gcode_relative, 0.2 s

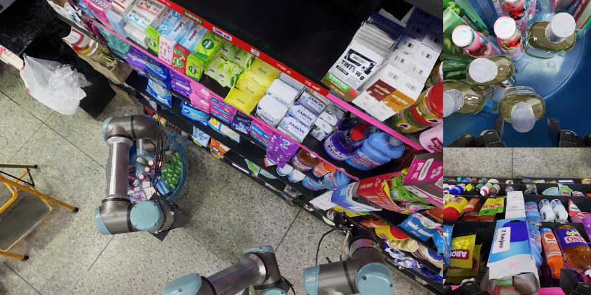R 374 -325 1225, 52 0 -85, -1 100 -1, 88. L 321 723 214, 0 0 -100, -29 96 0, 57. Camera 142 32 2189, 20 13 -97, 55 -84 0

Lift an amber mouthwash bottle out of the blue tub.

T1 G91 G1 X-1.3 Y8.4 Z-0.5 A0.0 B-0.3 C0.2 S87.6
T2 G91 G1 X-0.2 Y-0.2 Z-7.6 A0.0 B0.0 C0.9 S57.6
